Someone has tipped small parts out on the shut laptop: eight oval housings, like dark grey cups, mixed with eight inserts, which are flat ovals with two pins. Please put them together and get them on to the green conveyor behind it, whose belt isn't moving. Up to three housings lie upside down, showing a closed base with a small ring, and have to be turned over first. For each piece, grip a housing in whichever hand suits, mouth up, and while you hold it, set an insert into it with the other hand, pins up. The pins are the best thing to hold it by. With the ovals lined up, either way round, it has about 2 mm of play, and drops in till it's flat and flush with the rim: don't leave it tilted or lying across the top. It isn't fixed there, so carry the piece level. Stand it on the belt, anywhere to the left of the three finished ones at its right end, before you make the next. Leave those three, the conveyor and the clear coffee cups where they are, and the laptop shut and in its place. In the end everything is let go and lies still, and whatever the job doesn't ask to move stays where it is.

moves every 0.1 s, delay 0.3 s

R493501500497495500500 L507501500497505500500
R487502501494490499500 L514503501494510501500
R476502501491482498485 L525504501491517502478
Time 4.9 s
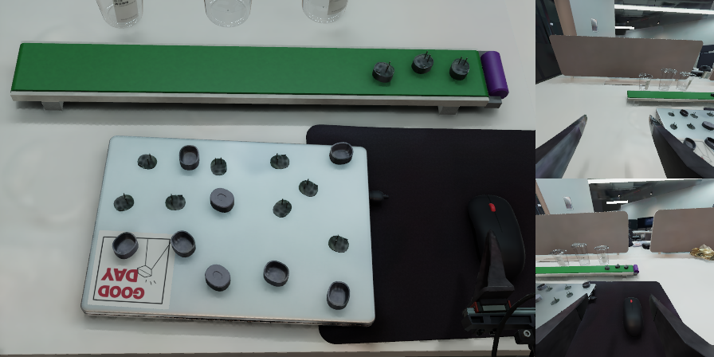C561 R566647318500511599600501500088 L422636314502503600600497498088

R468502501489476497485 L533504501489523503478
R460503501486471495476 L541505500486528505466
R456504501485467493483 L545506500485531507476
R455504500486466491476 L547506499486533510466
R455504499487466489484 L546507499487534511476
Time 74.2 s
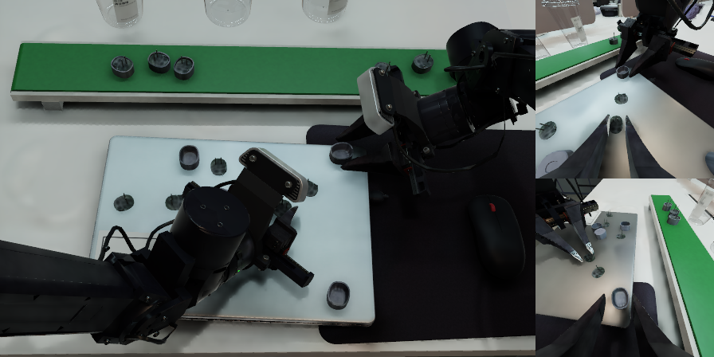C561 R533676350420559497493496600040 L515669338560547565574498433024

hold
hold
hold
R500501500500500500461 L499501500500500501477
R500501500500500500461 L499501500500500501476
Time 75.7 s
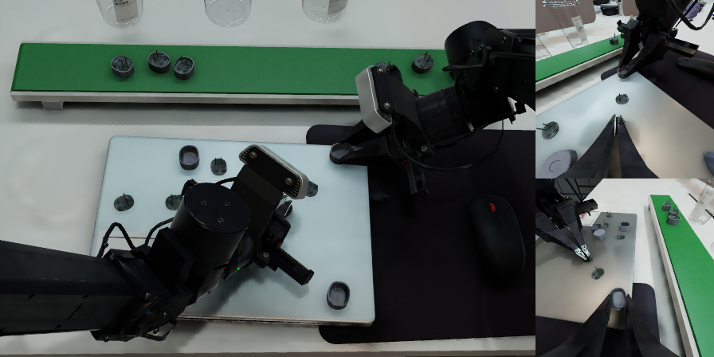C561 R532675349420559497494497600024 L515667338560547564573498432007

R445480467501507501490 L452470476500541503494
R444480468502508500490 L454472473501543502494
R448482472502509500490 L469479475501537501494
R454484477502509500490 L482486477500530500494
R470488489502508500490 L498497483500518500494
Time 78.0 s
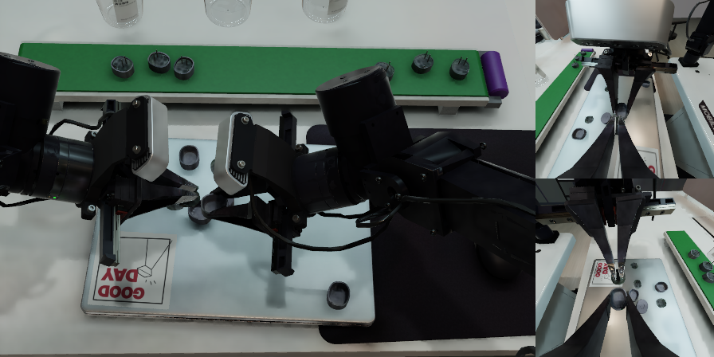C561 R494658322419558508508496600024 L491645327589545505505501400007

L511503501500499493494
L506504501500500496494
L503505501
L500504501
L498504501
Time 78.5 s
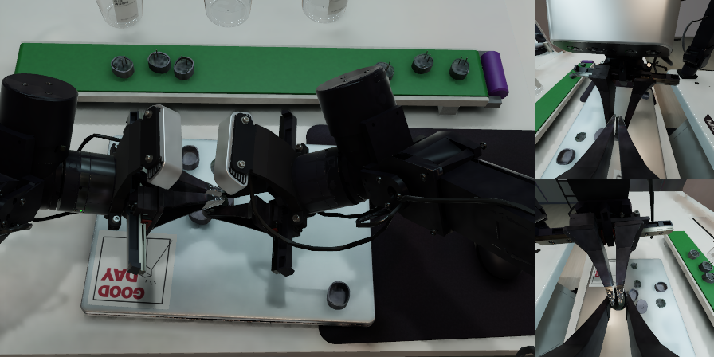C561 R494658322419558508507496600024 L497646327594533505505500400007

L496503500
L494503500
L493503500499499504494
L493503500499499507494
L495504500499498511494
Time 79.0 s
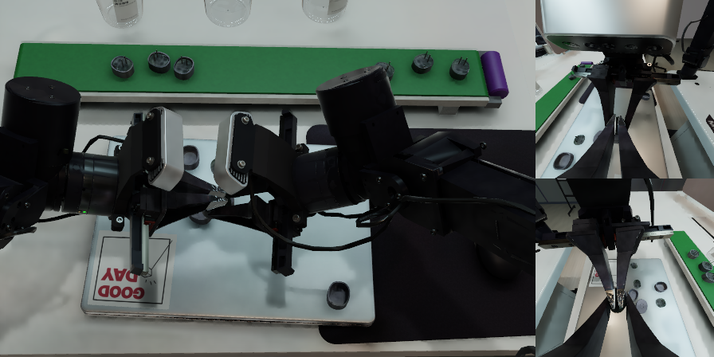C561 R494658322419558509508496600024 L497646327595531505505500400007

L497505500499498513494
L500506501500498512494
L501506501500499510494
L500504500500499506494
L499504500500499503494
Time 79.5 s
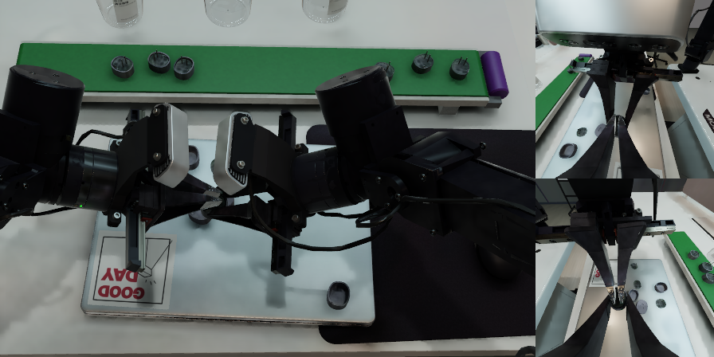C561 R494658322419558508507496600024 L496647327591542505505500400007

L499503500
L499503501
L499503500
L499503500
L499503501
L498502501
L498502501
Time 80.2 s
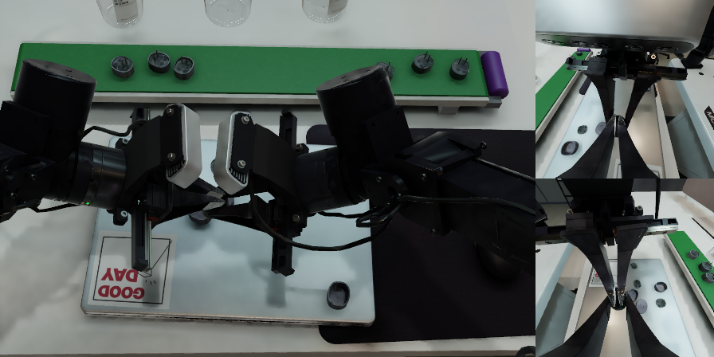C561 R494658322419558509508496600024 L497647327588546505505500400007

L499502500
L499502500
L499502501
L499502501
L499501500
L499501500499500501514
L499501500499500501509
L498498499500500500505
L498494499
L491488498
L484482497
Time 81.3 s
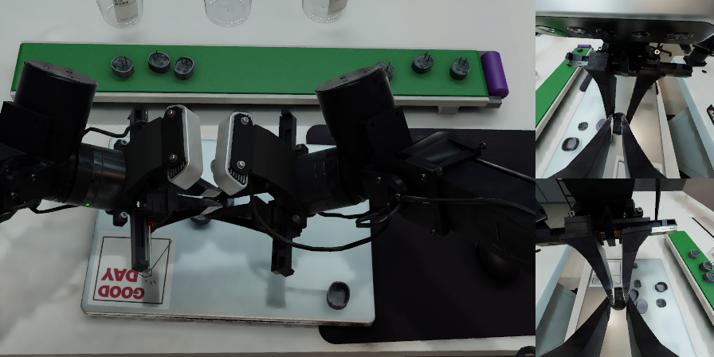C561 R494658322419558508507496600024 L496649327587549506507500400015

R500502512500503500490 L481482498500496498500
R501503524499505500490 L482484500501490497500
R501506543499508499490 L487498503500480497500
R503510555499510499490 L492507508501473497500
R504512566499513499490 L495512513502465497507
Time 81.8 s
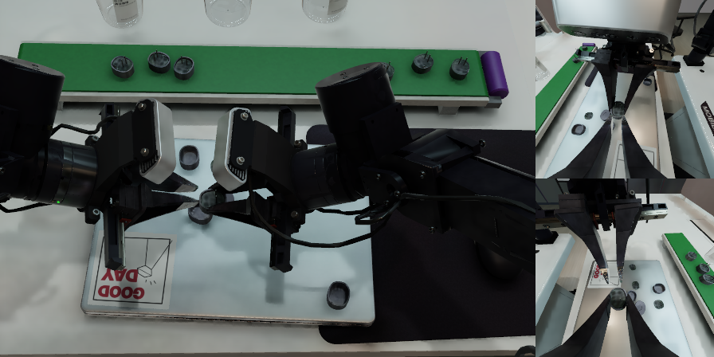C561 R493658325419557510508495600024 L489645326586550510512500401015

R504513572499514499490 L495512516502461496507
R503513574499515499490 L493513517503458495506
R503513572499514499490 L492513517503457495500
R504513563498513498490 L493510516503461495500
R505513554498512498490 L493508515503464495500
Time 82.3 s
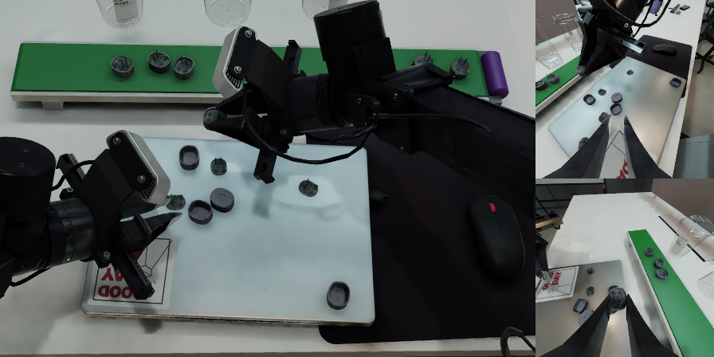C561 R492661354421556524525495597024 L484655328570552549557500418021

R503515535497508498490 L494505511503472495500
R502518522497506499490 L495502509503479495500
R502520509498504499490 L498498506503489496500
R502519503499503499490 L502495504502495496500
R501517501 L504493504502499496500
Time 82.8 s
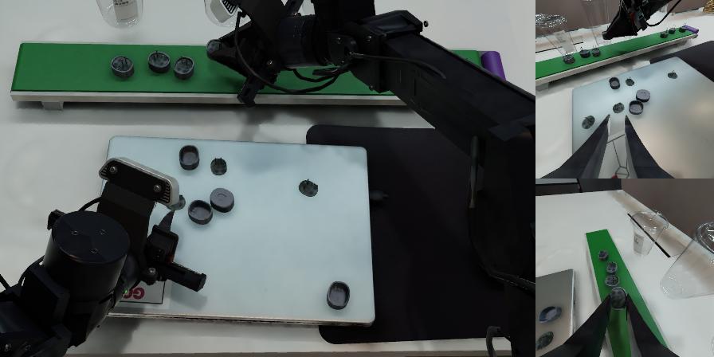C561 R491665380425556536540495592024 L480663333535550579591501459022

R501518501 L504493503502500497500
R501515501 L504493503502500497500
R501512501 L504493503502500497500
R501508501499501498516 L504494503
R501507500499501498516 L502497502
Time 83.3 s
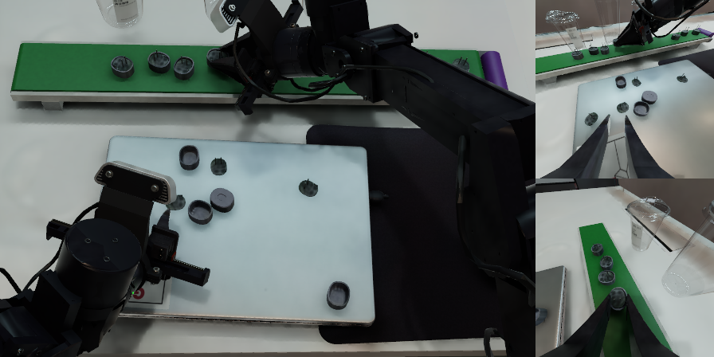C561 R491671381426556536541495591024 L479664333530549582594500465022

R501506500499501498513 L501499500
R502506500
R501506500
R501506500
R501505500
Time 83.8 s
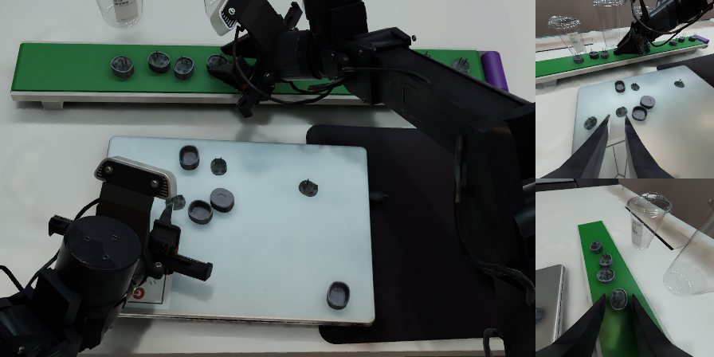C561 R491672381426556536541496591039 L479662334531547583594499466022

R500504500
R501502500
hold
hold
hold
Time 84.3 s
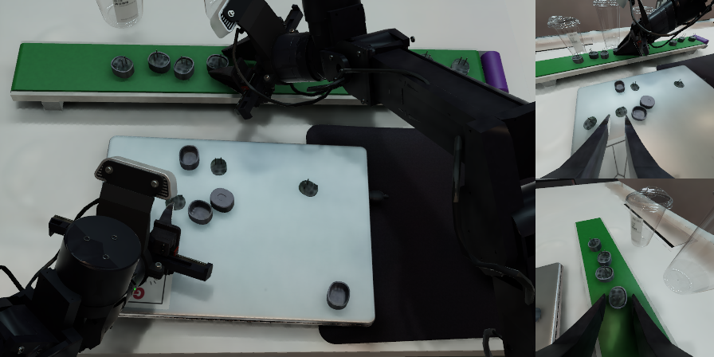C561 R491674381427558536542496591039 L479662334531547583594498466022

R502494499
R504488498
R506480491500498500500
R507474485501496501500
R500482463500487500500
R492493442500478500500
R486504430499473500500
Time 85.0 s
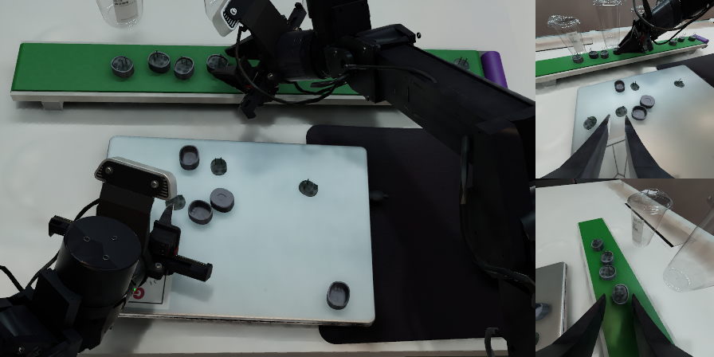C561 R493670379427559536541496591039 L479662334531547583594498465022

R483507429500471500500
R488504450500479500500
R493500469500487501500
R498497487501494502500
R499496493500497502500
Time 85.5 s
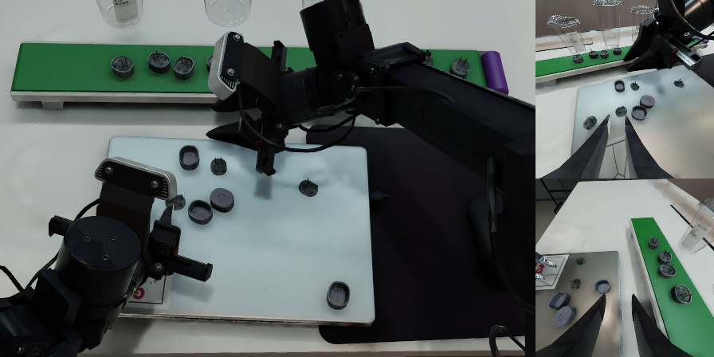C561 R492670353421561510510496599039 L479662334531547583594498465022

R499495496
R499495496
R499495496
R499495497
R499496498
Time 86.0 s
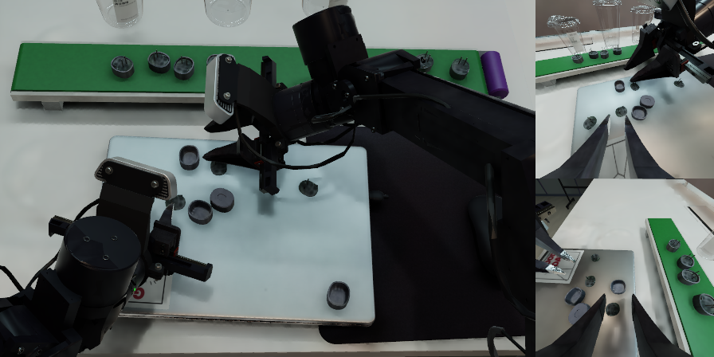C561 R491671349421561505502496600039 L479662334531547583594498465022

R500498498
hold
hold
hold
hold
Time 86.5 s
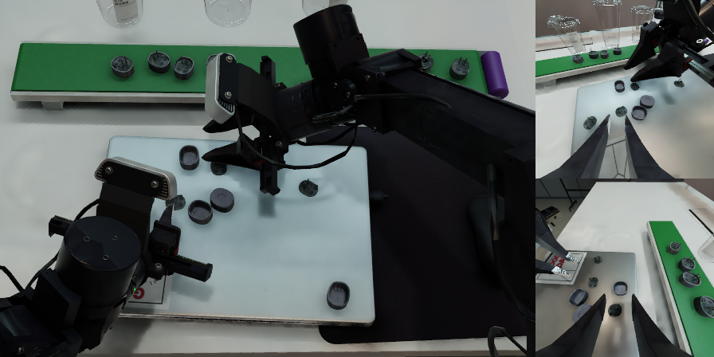C561 R491670348420560503501496600039 L479662334531547583594498465022

R496505501 L502504504
R492510501 L503509509
R487516501 L505514514
R486521501 L506514517
R490519502 L505510513
R494514503 L504505509
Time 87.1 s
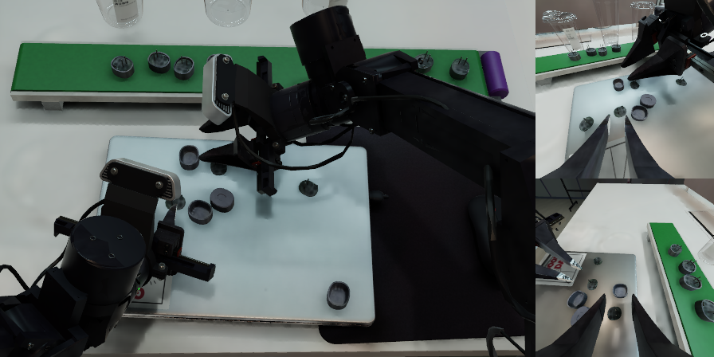C561 R489671348419559503501495600039 L480666336531548582594498465022

R497510503 L503501506
R498508503 L502501505
R499507502 L500500503
R500507502 L500500502
R500506502
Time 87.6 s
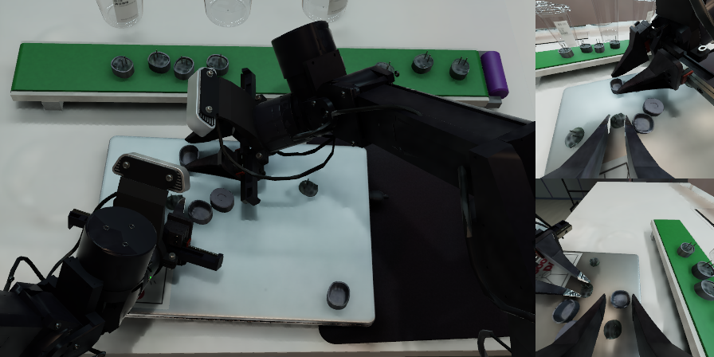C561 R485675348419558502500496600039 L482670340532547582594498465022

R500506502
R500506502
R500505502
R500502501500500499462 L500500501500500500478
R500501501500500500462 L500501501500500500478
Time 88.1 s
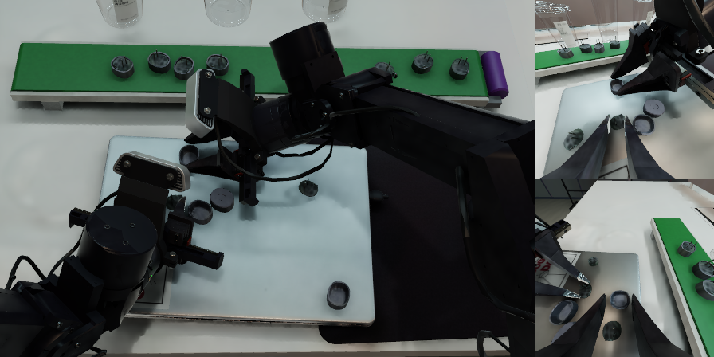C561 R485676348419559503500496600039 L482670340532547582594498465022

R500500501501499500474 L500501500500500500489
R499500500501499500474
R500500500500500500474
hold
R500494500 L500493500
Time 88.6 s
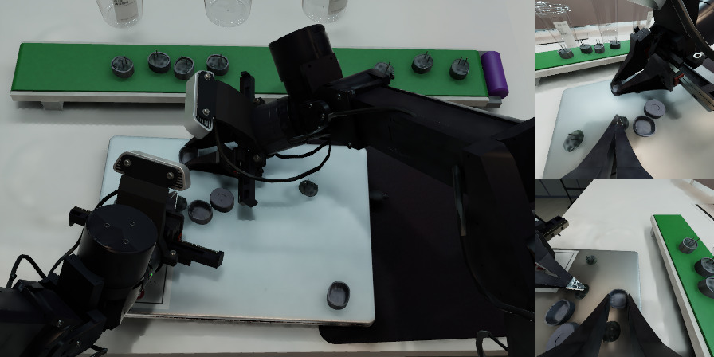C561 R485677348420559503501496600027 L482670341531547582594498465001

R500487500 L500487500
R505473484 L500477498500506500500
R510461468 L500472496500512501500
R514459451501499502490 L501475493500521502500
R518466441 L502481489499528502500
R515477450 L503483486499536502500
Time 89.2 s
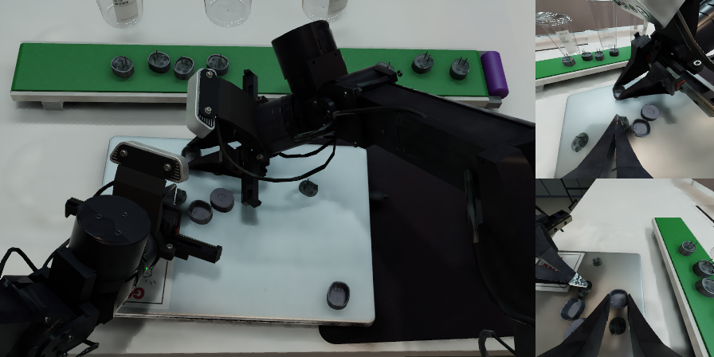C561 R487672344420560503501496600027 L482664340535546581592497461001

R510482465 L505482483499541503500
R506492484 L506479481500543502500
R503497495 L505478478500544501500
L505481478500542501500
L505484478500540501500
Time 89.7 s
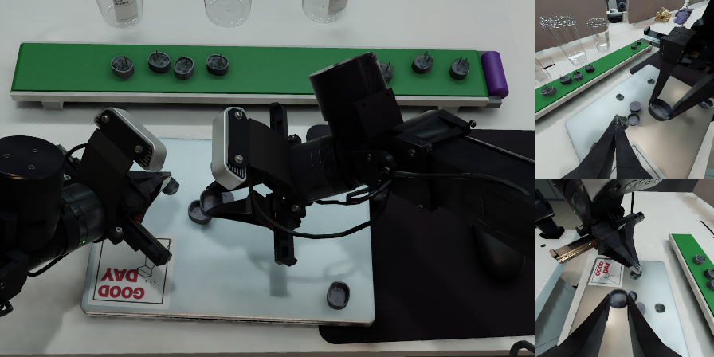C561 R494659323419558502499495600027 L482653337568547556564499423001

L509492479499534501500
L513496480498528500500
L514501485498518500500
L514502489499511499500
L510501493499505499500
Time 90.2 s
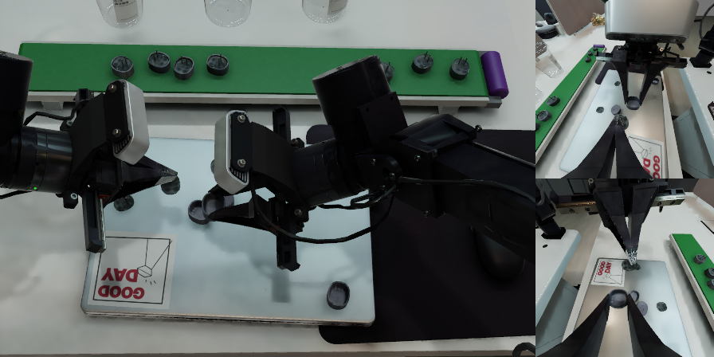C561 R494658322419559502500495600027 L485644331587548510511501401001

L506499495
L503498497
L502498497
L501498497
L501498497
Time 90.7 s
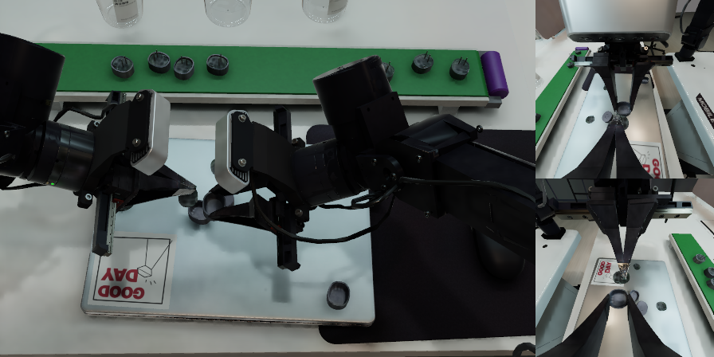C561 R494658322419559503500496600027 L489645328587549500499501400001

L501499497
L501499497
L501499498
hold
hold
hold
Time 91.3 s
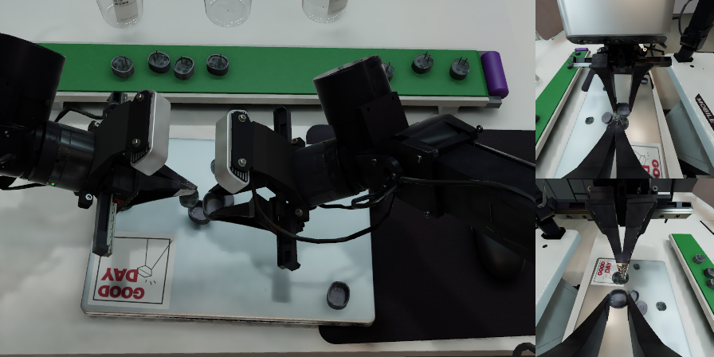C561 R494658322419559503500495600027 L490645328588548499498501400001

hold
L505500499500500496500
L510501499500500492500
L513501500500500489500
L514500501501500489500
L513501501501500491500
L511502502501500493500
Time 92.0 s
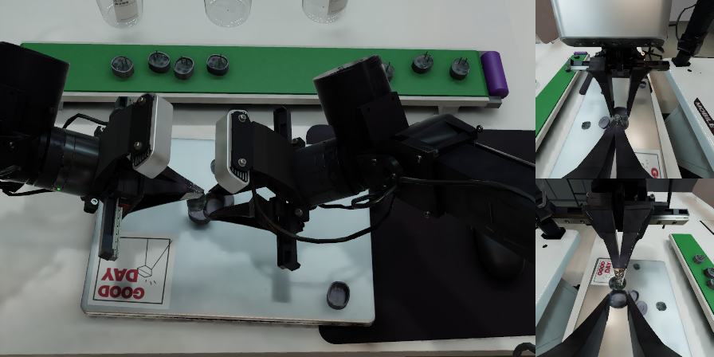C561 R494658322419559503500495600027 L492645327591542498498500400001

L506504502501499496500
L503505501
L500503501
L498503501
L496502501
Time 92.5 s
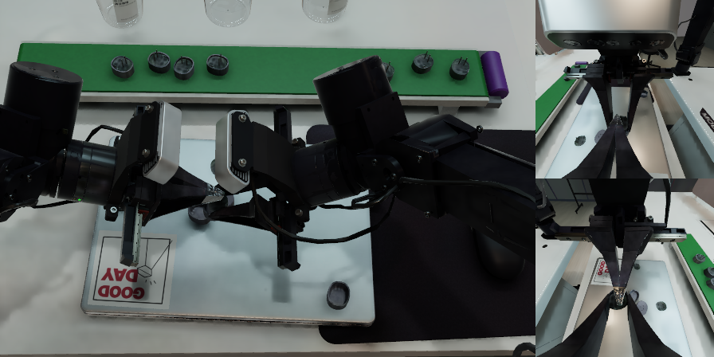C561 R494658322419559503500495600027 L497647327595532498498500400001

L494502501
L493502500500500503500
L494502500500500506500
L496503500500499510500
L498504501501499513500
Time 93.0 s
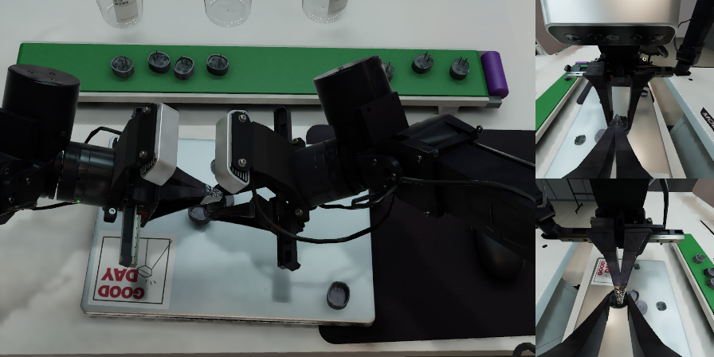C561 R494658322419559503500495600027 L496647327595532498498500400001

L500505501501499512500
L501504501502499510500
L500504501501499506500
L499503501501499503500
L499502501
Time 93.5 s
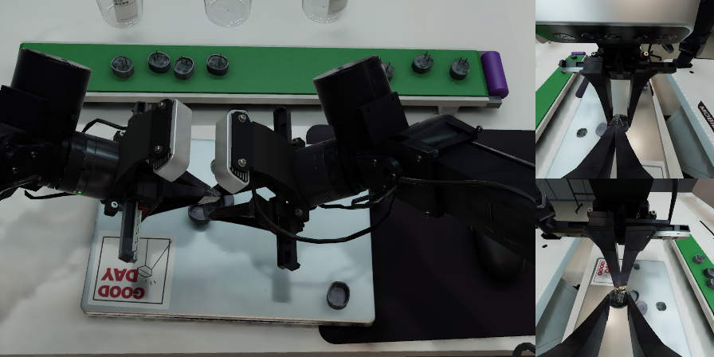C561 R494658322419559503500495600027 L496648327590544497497499400001

L499502501
L499502501
L499502501
L499501501
L499501501
L499501501
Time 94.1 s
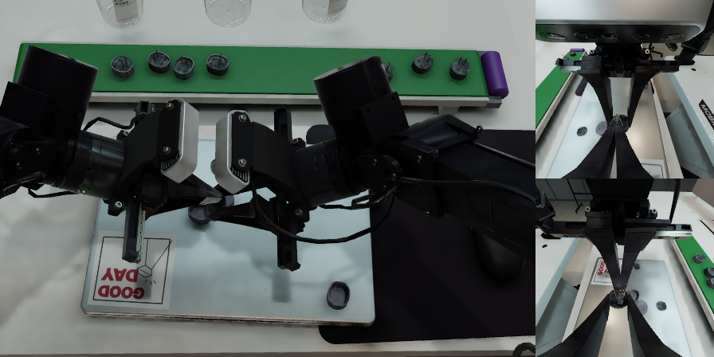C561 R494658322419559503500496600027 L496648327588547498498499400001

hold
hold
L499501501500500501514
L499500500500500501510
L498498500500500500506
L498494499
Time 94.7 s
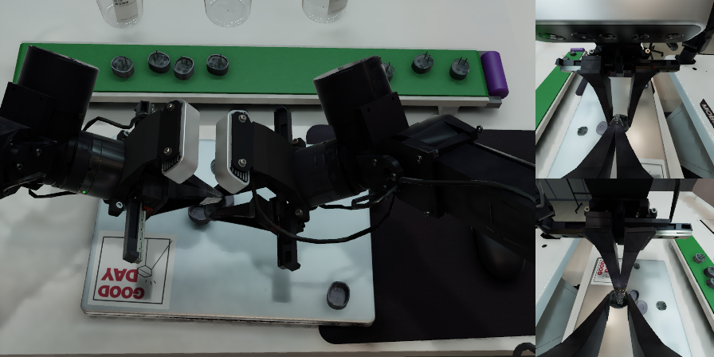C561 R494658322419559503500495600027 L496648328588548498498500400002

L490488499
L484482499
R502501512500502501490 L484491511500500498500
R504502524500504501490 L487503522499499497500
R508506542499509500490 L495525538499496497510
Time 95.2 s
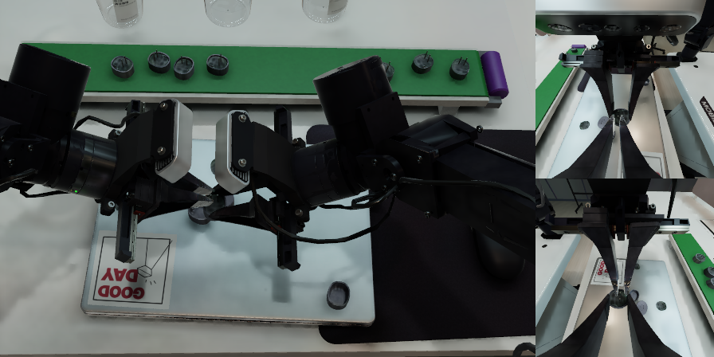C561 R494658322419559503500495600027 L493647328587550500500500400010

R511509552499512500490 L503538547499494497510
R513511564499514500490 L507536544501494496509
R515512573500516499490 L506527538501495497500
R516512575500517498490 L504510523502497497500
R517512573499517498490 L502501509
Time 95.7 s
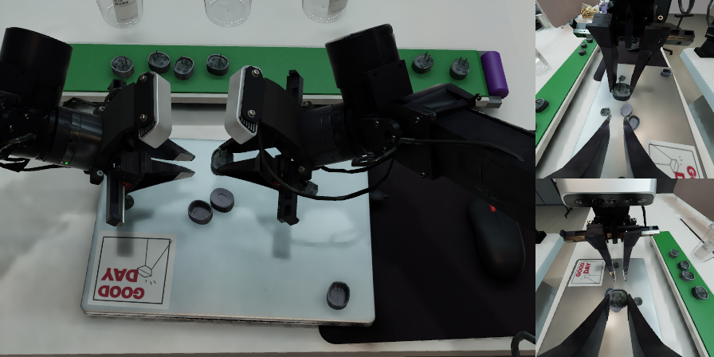C561 R496659339418557512511495599027 L488658343587549505506499400020

R514512564499515499490 L502496502
R514513556498514499490 L502497500
R509514538498511499490 L501497499
R507516525498508498490 L501498500
R503517512499504498490 L501498499
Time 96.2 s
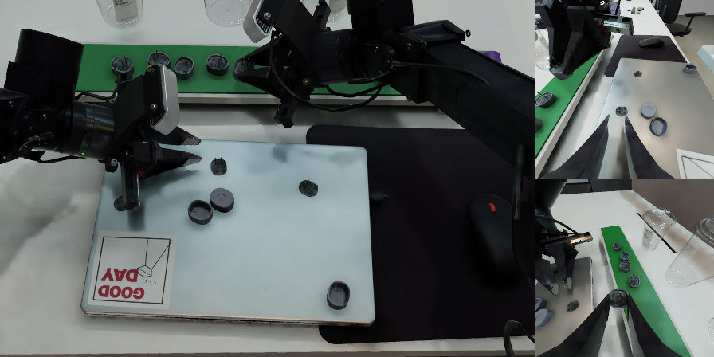C561 R500663373423556531534495594027 L489663351588547510511500401022

R503518505 L501498499
R503518502 L501498499
R502519501
R502516501
R502512502
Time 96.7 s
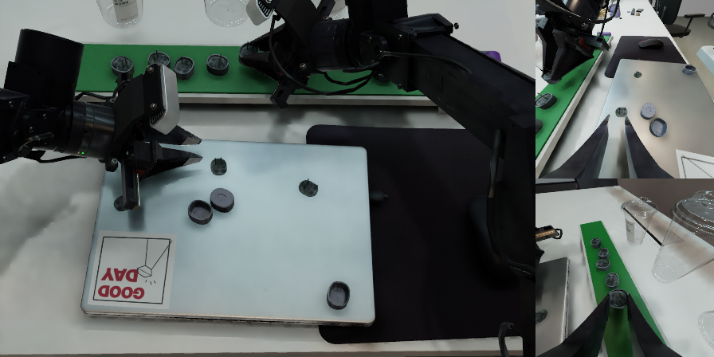C561 R501668381426557535541496591027 L489663351588546509510500401022

R502508502500502499517
R502507502500502499517
R502506501499502498514
R502506501
R502506501
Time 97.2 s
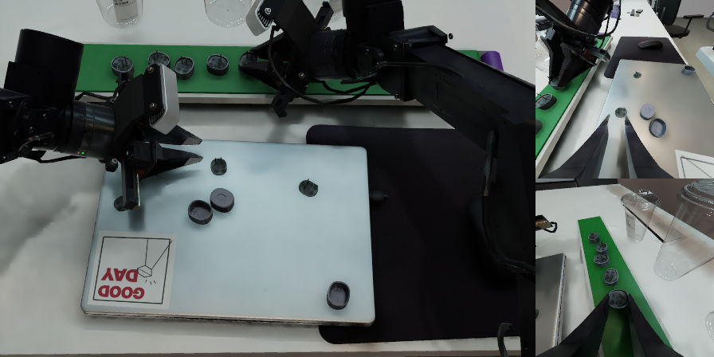C561 R501672381426557536541496591035 L489662350588546509510500401022

R501505500
R501503500
hold
hold
hold
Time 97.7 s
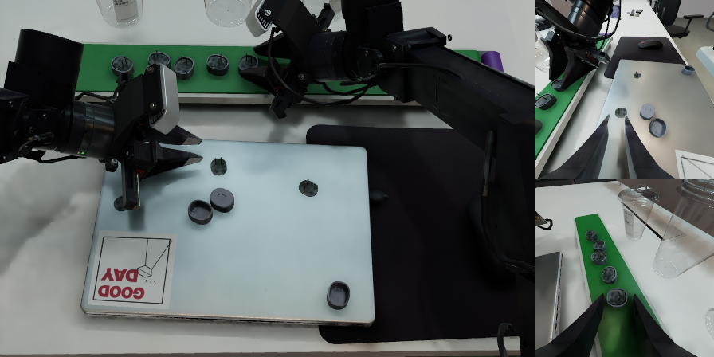C561 R501673381427558537542495591043 L489662350588546509510500401022

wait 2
R502494499
R504488498
R508480493
R512471490502499501500
R515475478502497501500
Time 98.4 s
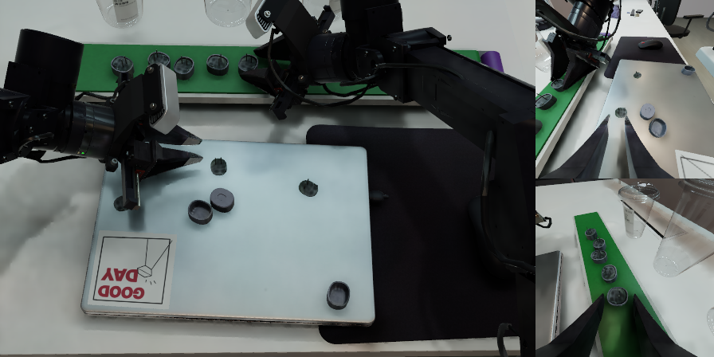C561 R502673381428559536542497591043 L489662350588546509510500401022

R515484466501495501500
R515494453501493501500
R516498446501491501500
R519499439502490501500
R520499434503490501500
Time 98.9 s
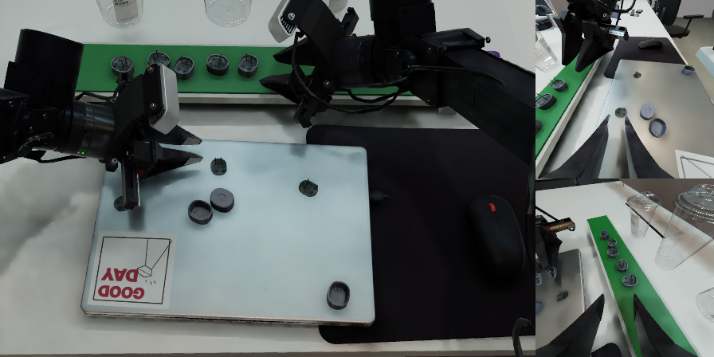C561 R509666370427560534541497591043 L489662350588546509510500401022

R521499431503489501500
R521500430503489501500
R521502430502489501500
R520503431501490501500
R517502438501490501500
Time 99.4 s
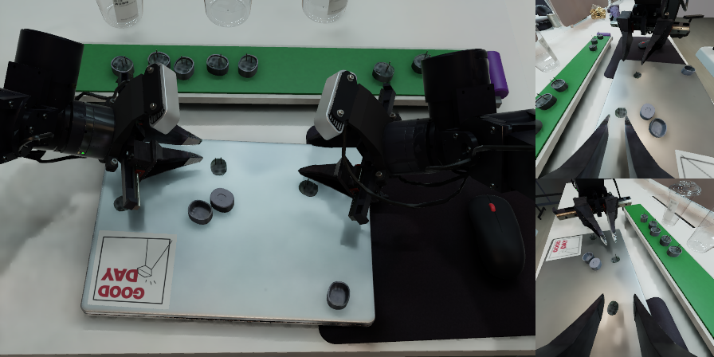C561 R520668340424560524528497596043 L489662350588546509510500401022

R515502444500491501500
R512502454500492501500
R509502461500494502500
R504500478500496502500
R500498490500497503500
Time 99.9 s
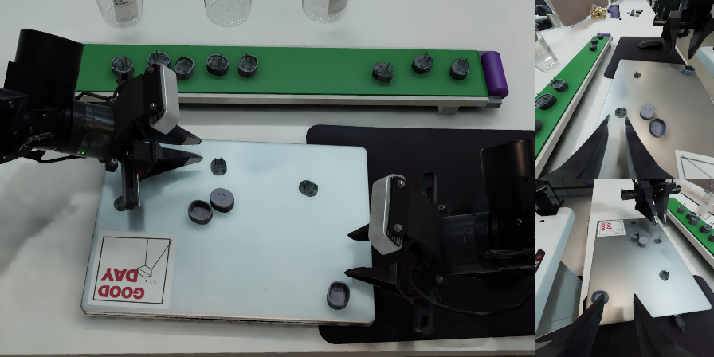C561 R531669311422561515516496599043 L489662350588546509510500401022

R499497497500498503500
R498497497
R498497497
R498497498
R499498498
